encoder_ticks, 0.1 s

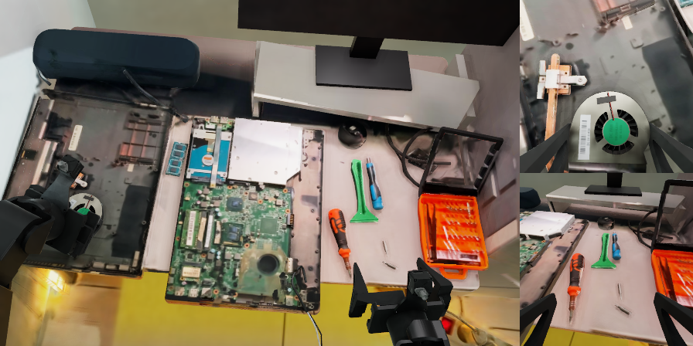R joints 3 6 -2 -105 -5 1 33, 450 -237 71, 93 0 -36, 1 -100 3, 99. L joints 37 -21 -15 58 27 -30 -62, 585 259 20, 43 -25 -87, -51 -86 -1, 74. Camera 264 28 821, 43 -9 -90, -8 -100 6
2084,2115,2029,855,1996,2059,2425,99,2465,1804,1878,2708,2352,1709,1342,74

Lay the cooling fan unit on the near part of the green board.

2084,2115,2029,855,1996,2059,2425,99,2464,1806,1881,2711,2356,1709,1340,62
